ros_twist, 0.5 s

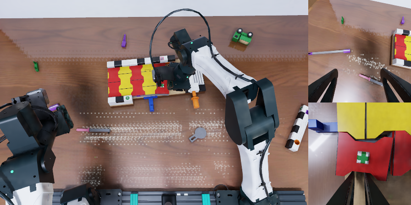R 402 -14 45, -6 34 -94, 99 10 -2, 16. L 244 337 212, 68 25 -68, 33 -94 -1, 68. Camera 54 30 794, 35 2 -93, 0 -100 -2

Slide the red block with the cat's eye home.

right_twist: {linear: {x: 0.001, y: 0.010, z: 0.000}, angular: {x: 0.00, y: 0.00, z: 0.00}}
right_gripper: {position: 0.015}
left_twist: {linear: {x: 0.000, y: 0.000, z: 0.000}, angular: {x: 0.00, y: 0.00, z: 0.00}}
left_gripper: {position: 0.067}
